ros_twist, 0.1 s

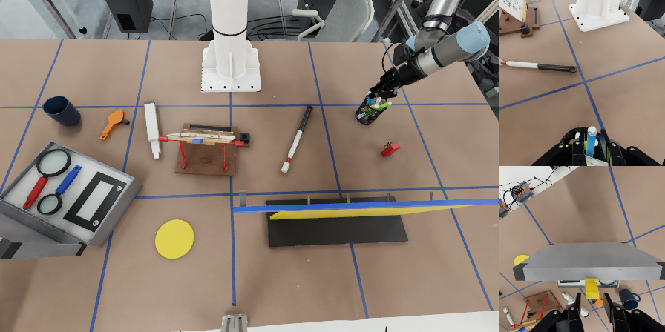R 710 -592 369, -31 15 -94, -45 -89 0, 40. L 245 551 122, -16 -43 -89, -93 36 -1, 30. Camera 849 3 804, -41 7 -91, 6 100 5

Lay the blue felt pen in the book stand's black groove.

right_twist: {linear: {x: 0.000, y: 0.000, z: 0.000}, angular: {x: 0.00, y: 0.00, z: 0.00}}
right_gripper: {position: 0.040}
left_twist: {linear: {x: 0.000, y: 0.001, z: -0.003}, angular: {x: 0.00, y: 0.00, z: 0.00}}
left_gripper: {position: 0.030}
